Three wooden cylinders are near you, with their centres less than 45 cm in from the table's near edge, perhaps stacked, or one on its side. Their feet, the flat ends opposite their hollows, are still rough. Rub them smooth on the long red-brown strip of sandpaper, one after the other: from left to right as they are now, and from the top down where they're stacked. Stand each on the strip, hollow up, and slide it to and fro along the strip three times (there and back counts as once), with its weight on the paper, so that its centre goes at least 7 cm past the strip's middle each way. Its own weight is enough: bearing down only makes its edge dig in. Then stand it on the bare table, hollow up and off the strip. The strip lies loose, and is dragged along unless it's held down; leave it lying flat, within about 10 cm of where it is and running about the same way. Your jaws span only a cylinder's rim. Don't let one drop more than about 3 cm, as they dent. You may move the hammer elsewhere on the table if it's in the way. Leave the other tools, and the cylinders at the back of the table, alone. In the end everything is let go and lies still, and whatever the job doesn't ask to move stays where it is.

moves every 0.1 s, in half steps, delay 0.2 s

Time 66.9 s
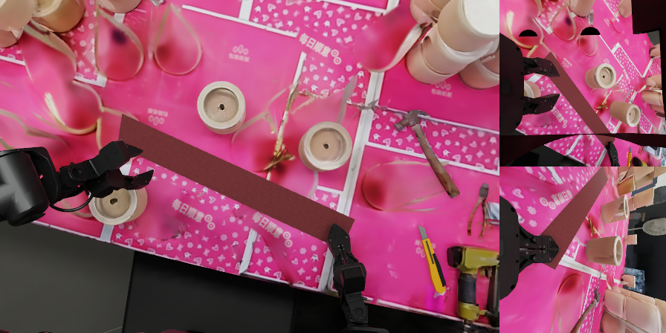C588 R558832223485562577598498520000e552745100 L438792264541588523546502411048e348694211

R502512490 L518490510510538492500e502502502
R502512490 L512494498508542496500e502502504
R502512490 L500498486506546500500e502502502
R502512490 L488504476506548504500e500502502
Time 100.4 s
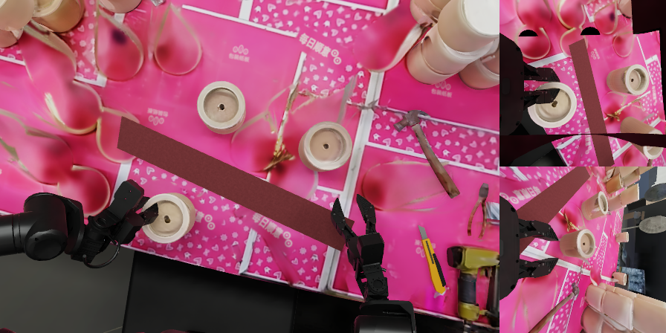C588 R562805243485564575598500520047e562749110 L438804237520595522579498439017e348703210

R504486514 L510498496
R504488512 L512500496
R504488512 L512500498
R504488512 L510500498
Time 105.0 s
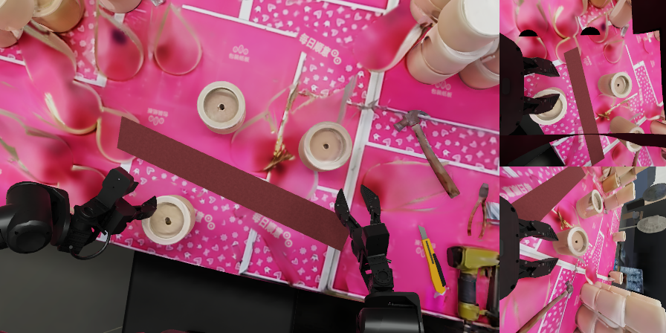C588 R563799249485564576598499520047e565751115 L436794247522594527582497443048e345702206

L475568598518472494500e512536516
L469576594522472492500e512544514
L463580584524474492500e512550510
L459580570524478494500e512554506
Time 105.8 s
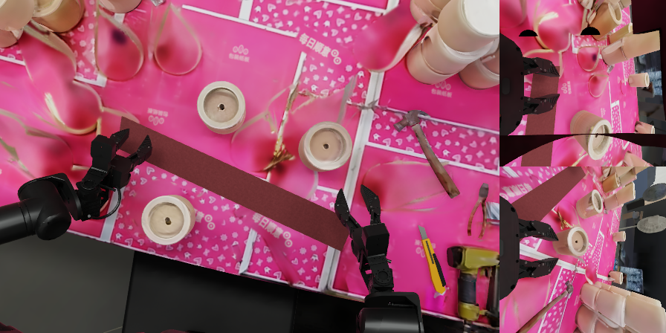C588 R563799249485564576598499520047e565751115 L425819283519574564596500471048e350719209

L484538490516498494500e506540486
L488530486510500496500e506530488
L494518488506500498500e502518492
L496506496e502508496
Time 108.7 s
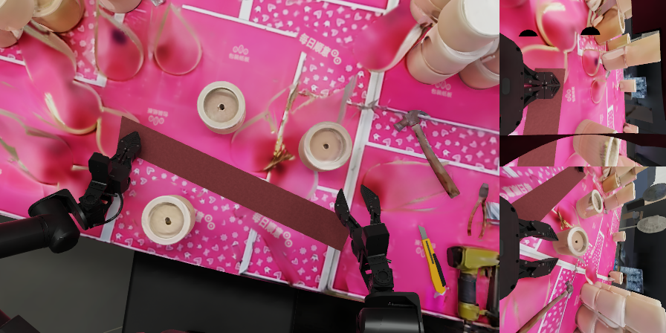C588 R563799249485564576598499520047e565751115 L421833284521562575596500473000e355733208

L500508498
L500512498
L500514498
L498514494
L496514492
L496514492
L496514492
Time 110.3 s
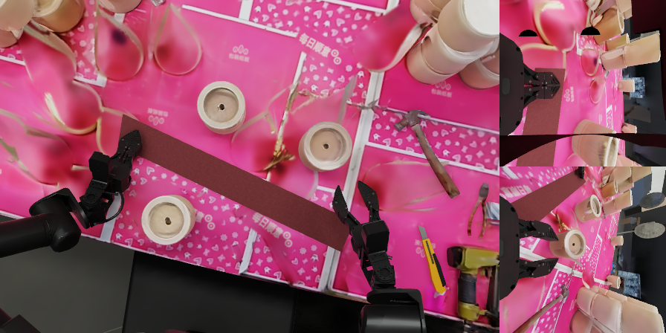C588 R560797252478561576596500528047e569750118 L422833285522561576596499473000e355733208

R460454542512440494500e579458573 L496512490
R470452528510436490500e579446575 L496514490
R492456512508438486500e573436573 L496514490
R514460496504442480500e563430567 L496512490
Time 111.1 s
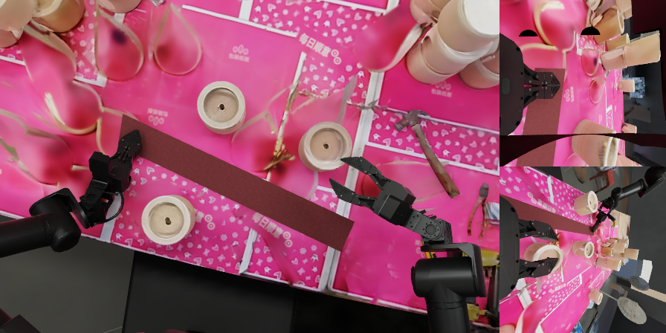C588 R552778258432562539539485591047e595729144 L422833285522561576596499473000e355733208

R512498496498494494500e506486506 L496512490
L496514490
L496514490
L496512490
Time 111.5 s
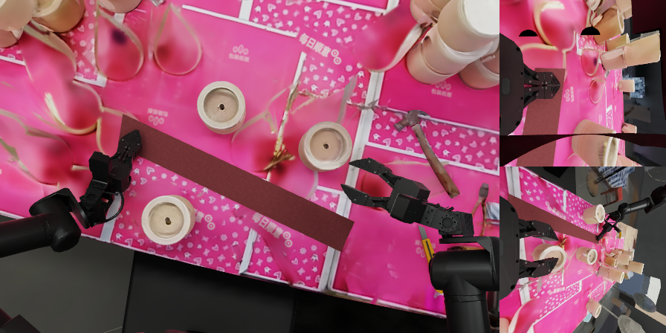C588 R556777257433566533531484594047e598723147 L422833285522561576596499473000e355733208

L496512490
L496514490
L496514490
L496512490
L496512490
R500502500e498502500 L496514490
R494512500498498498500e498506506 L496514490
R488522500496492496500e496512516 L496512490
R480532500494488492500e494516528 L496512490
R476536504492486490500e494518536 L496514490
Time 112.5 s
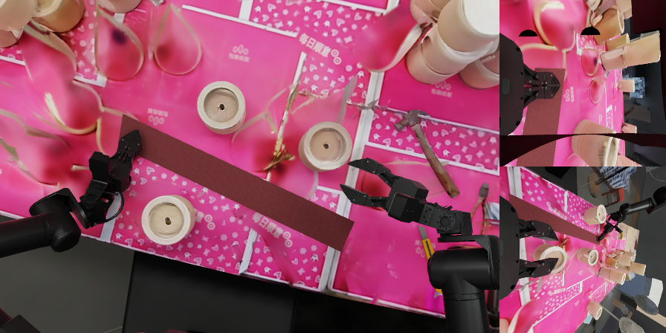C588 R555779257433567531529485595047e598724149 L422833285522561576596499473000e355733208

R472538504490484486500e492516544 L496514490
R474538508492482482500e492512552 L496512490
R476534512492480480500e492508558 L496512490
R482532514490478478500e491504562 L496514490
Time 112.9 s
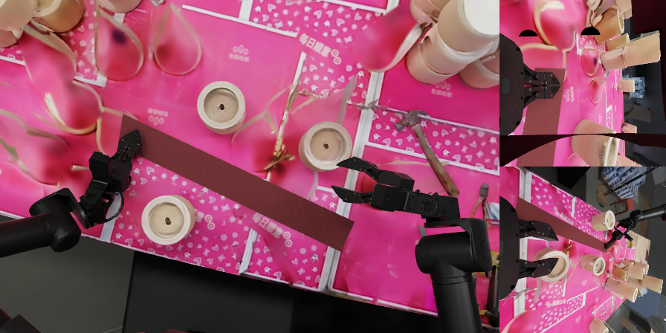C588 R551787257437576519517489598047e597727156 L422833285522561576596499473000e355733208

R488526516492478474500e491496564 L496514490
R498518520494482472500e492490560 L496512490
R506510520494484474500e492484556 L496512490
R512506520496486474500e492482550 L496514490
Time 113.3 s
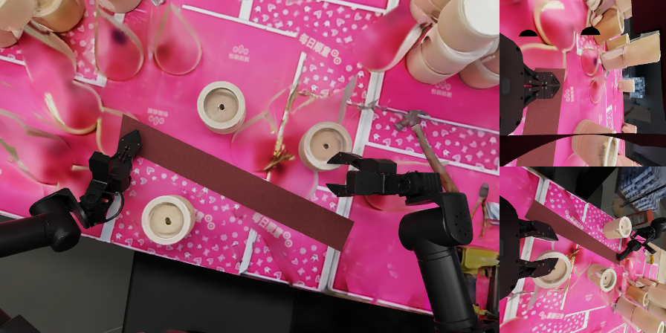C588 R549795259453588503499495600047e595726169 L422833285522561576596499473000e355733208

R516502518498488476500e494482540 L496514490
R512498514498490484500e494486530 L496512490
R510496510498496490500e496492520 L496512490
R502498506e498496510 L496514490
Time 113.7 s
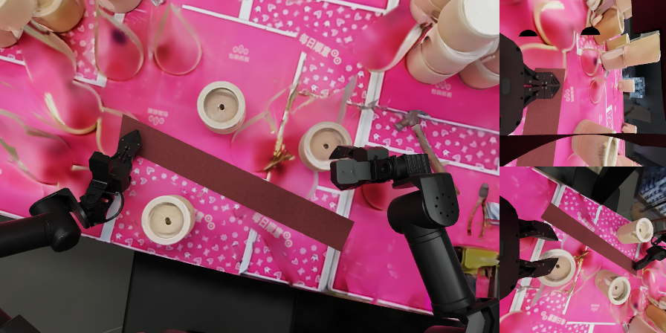C588 R552796261467594498490499600047e594724176 L422833285522561576596499473000e355733208

L496514490
L496512490
L496512490
L496514490
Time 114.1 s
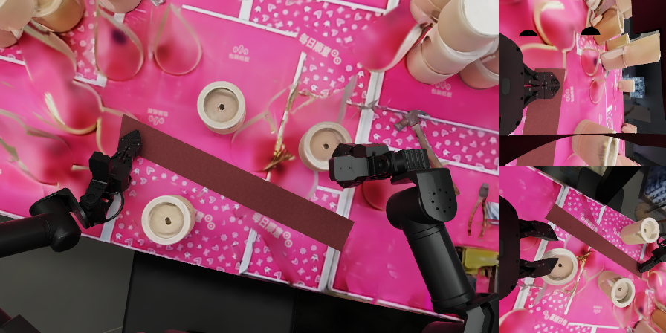C588 R553796262470595497489500599047e593723178 L422833285522561576596499473000e355733208

L496514490
L496512490
L496512490
L496514490
R498502500 L496514490
R498506500 L496512490
R496508500 L496512490
R496510500 L496514490
R498512500 L496514490
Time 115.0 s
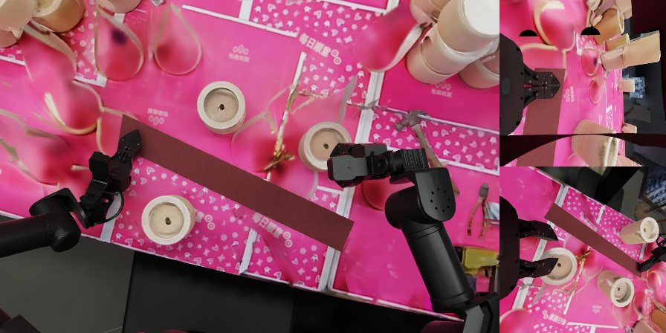C588 R552796262469595497489500599047e593723179 L422833285522561576596499473000e355733208

R500512500 L496512490
R500510498 L496512490
R498510498 L496514490
R498512498 L496514490
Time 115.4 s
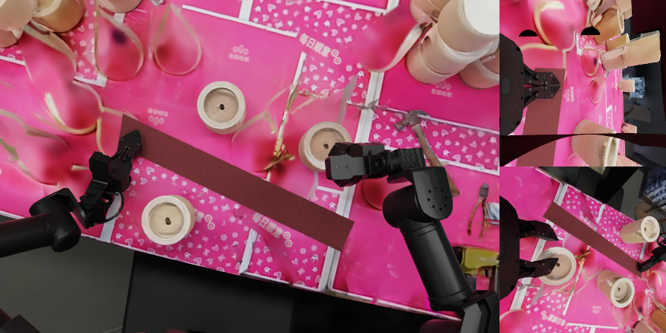C588 R551798263469595497489500599047e593724179 L422833285522561576596499473000e355733208

R498512500 L496512490
R500512500 L496512490
R498512498 L496514490
R498512498 L496514490
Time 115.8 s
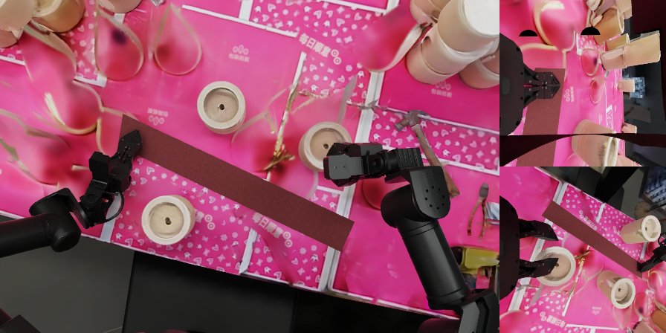C588 R550799263469595497489500599047e592724180 L422833285522561576596499473000e355733208

R498512498 L496512490
R500512498 L496512490
R502512498 L496514490
R502512498 L496514490
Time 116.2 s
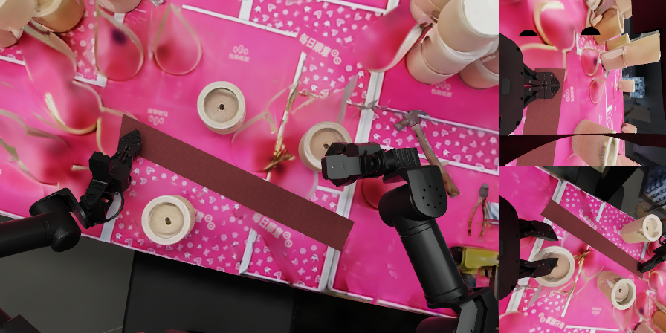C588 R550801263469595497489500599047e592725180 L422833285522561576596499473000e355733208

R502512498 L496512490
R502510498 L496512490
R502510498 L496514490
R502512498 L496514490
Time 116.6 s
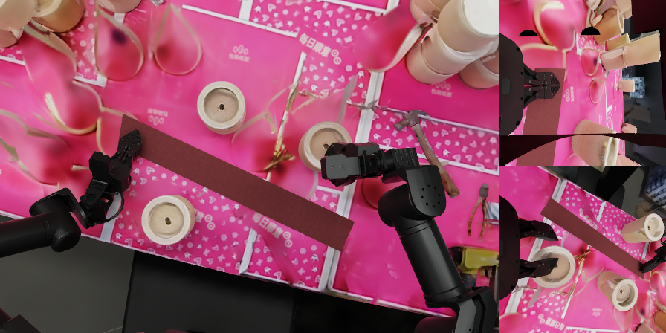C588 R550802263469595497489500599047e592726180 L422833285522561576596499473000e355733208

R502514498 L496512490
R502512498 L496512490
R502510498 L496514490
R502510498 L496514490
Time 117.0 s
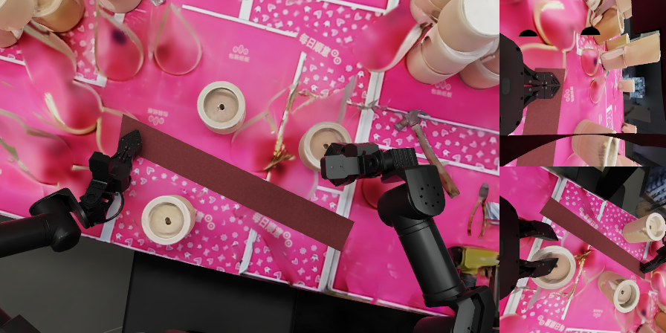C588 R550804263469595497489500599047e591726180 L422833285522561576596499473000e355733208

R502512498 L496512490
R502512496 L496512490
R502512496 L496514490
R502512498 L496514490
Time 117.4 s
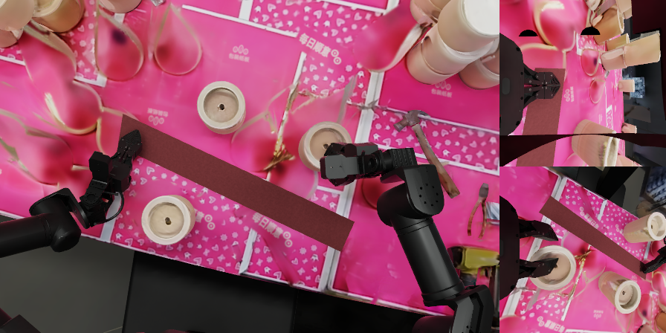C588 R550806263469595497489500599047e591727180 L422833285522561576596499473000e355733208

R502512498 L496514490
R502512498 L496512490
R502514498 L496512490
R502514498 L496514490
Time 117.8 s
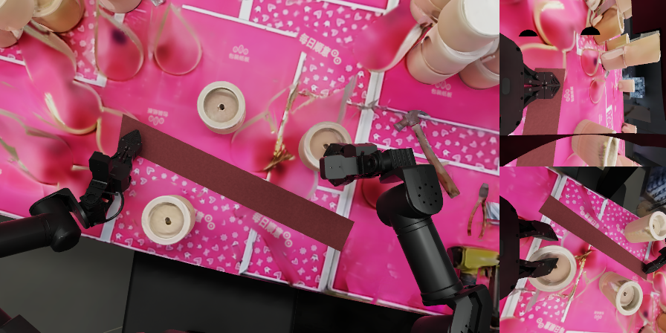C588 R550807263469595497489500599047e591727181 L422833285522561576596499473000e355733208

R502512496 L496514490
R500500500 L496512490
L496512490
L496514490
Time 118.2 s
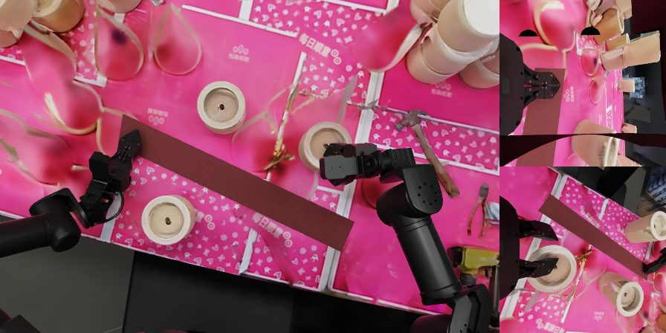C588 R550808263469595497489500599047e590728181 L422833285522561576596499473000e355733208

L496514490
R500498500 L496512490
R500494500 L496512490
R500494500 L496514490
R502496500 L496514490
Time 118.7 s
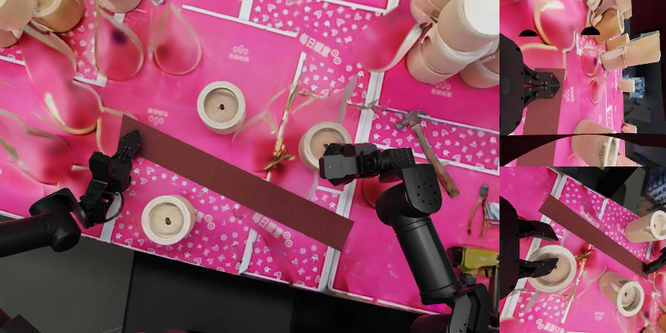C588 R550808263469595497489500599047e590728181 L422833285522561576596499473000e355733208

R504498500 L496512490
R504498500 L496512490
R504498500 L496514490
R504498500 L496514490
L496514490
L496512490
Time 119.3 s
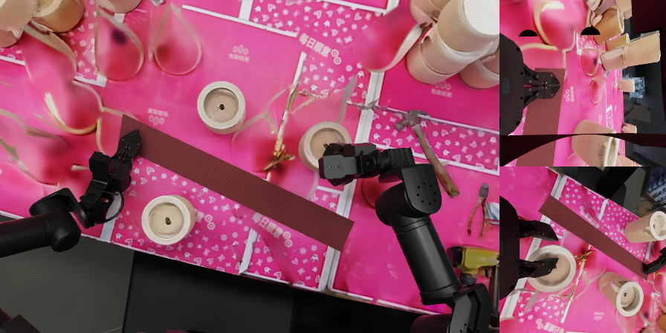C588 R550807263470595497489500599047e590727181 L422833285522561576596499473000e355733208

L496512490
L496514490
R500500500500500500460 L496514490
R500500500500500500460 L496512490
R500500500500500500462 L496512490
R500500502502500500479 L496514490
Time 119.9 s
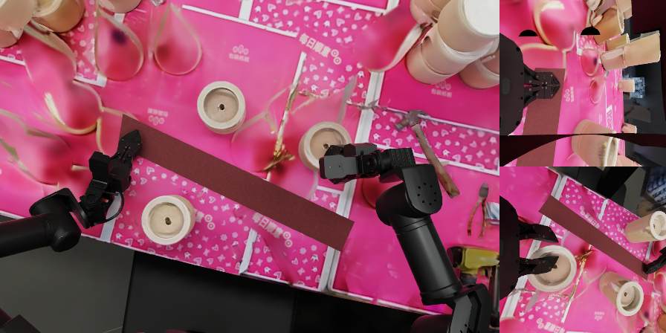C588 R550807263470595497489500599029e590727181 L422833285522561576596499473000e355733208

R500500500502500500479 L496514490
R502502500500500500479 L496512490
R502490500 L496512490
R502480502 L496514490
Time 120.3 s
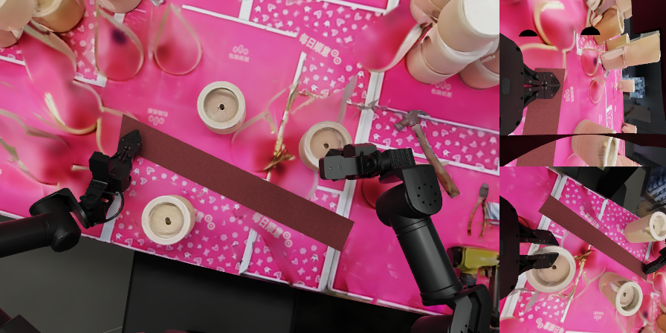C588 R550807263469595497489500599021e591727180 L422833285522561576596499473000e355733208

R500464502 L496514490
R496450506 L496512490
R494448512 L496512490
R496456512 L496514490
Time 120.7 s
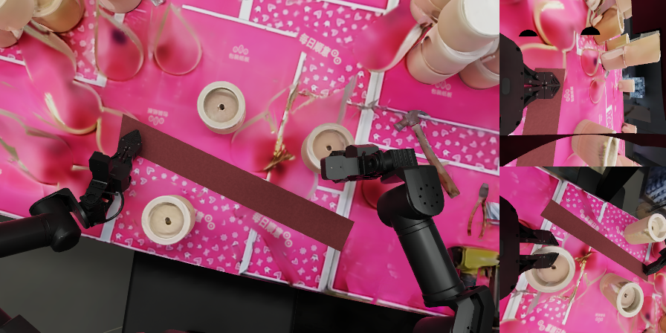C588 R550803262470595495489502599020e591726180 L422833285522561576596499473000e355733208

R496472508 L496514490
R496482508 L496512490
R496488506 L496512490
R496488508 L496514490
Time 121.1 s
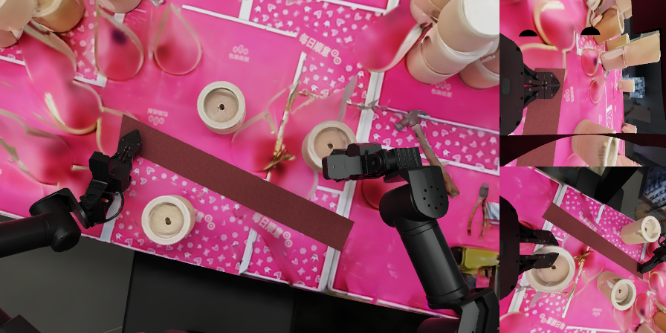C588 R550799262470595496489501599020e592724180 L422833285522561576596499473000e355733208

R496488508 L496514490
R496490508 L496514490
R496492506 L496512490
R496496502 L496512490
R498496502 L496514490
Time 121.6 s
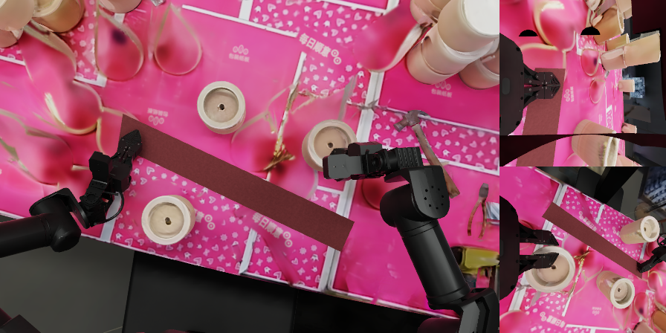C588 R550798263470595496489501599020e592724180 L422833285522561576596499473000e355733208

L496514490
L496512490
L496512490
L496514490
R492502498500496500490e500500502 L496514490
R472504494502482500490e496498510 L496512490
R444508482504464500490e492496520 L496512490
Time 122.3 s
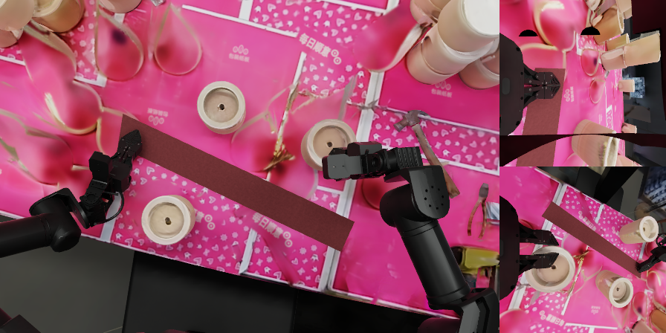C588 R550797263470595497489500599020e592724180 L422833285522561576596499473000e355733208

R422512471504448502490e488492530 L496514490
R414512459502438500490e486488540 L496514490
R418514447502434498490e484482544 L496512490
R431514437500430498490e484478542 L496514490
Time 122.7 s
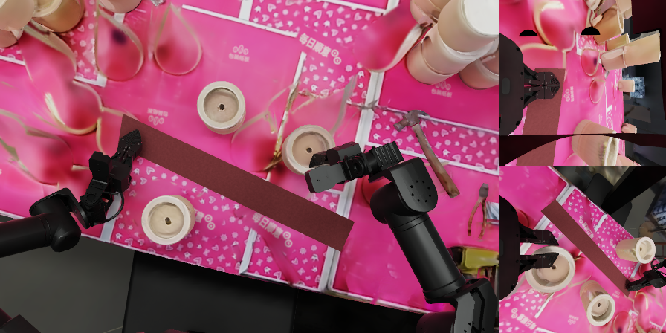C588 R536799258471595489455497589020e591722185 L422833285522561576596499473000e355733208

R449514428498430498490e484476542 L496514490
R469512430498438496490e486474536 L496512490
R487510438496448494490e488476530 L496512490
R498508450496460496490e490480524 L496514490
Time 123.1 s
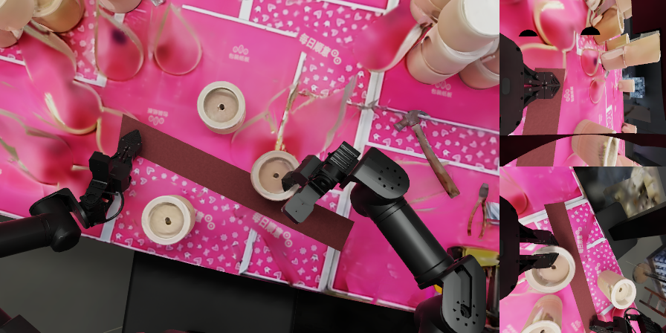C588 R525801245479595478421497561020e588718192 L422833285522561576596499473000e355733208

R502506468496476498490e494486514 L496514490
R504504486498492498490e496494506 L496512490
R500504496 L496512490
R498504496 L496514490
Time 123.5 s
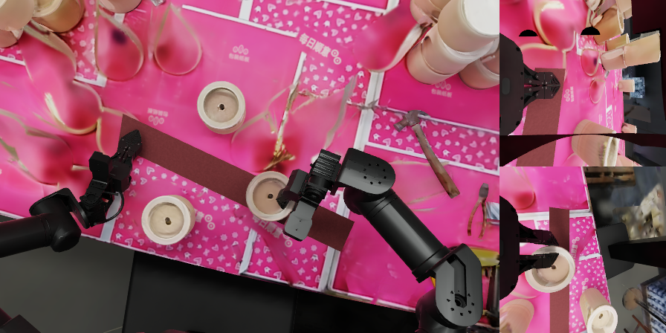C588 R525801237488595472409500540020e586714196 L422833285522561576596499473000e355733208

R498504496 L496514490
R498504494 L496512490
R498504494 L496514490
R498502496 L496514490
L496512490
L496512490
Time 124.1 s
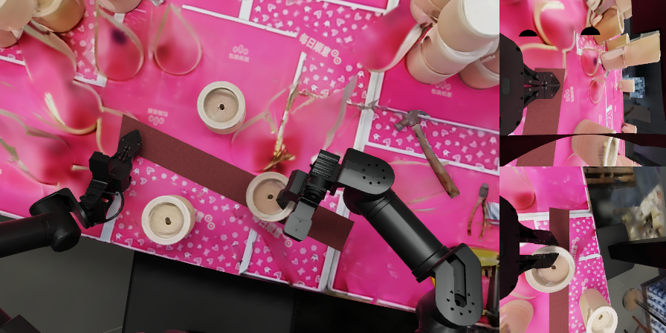C588 R524802237488595472409500540020e586714196 L422833285522561576596499473000e355733208

R498506496 L496514490
R498514494 L496514490
R498520492 L496512490
R498522492 L496512490
R498516494 L496514490
R500512496 L496514490
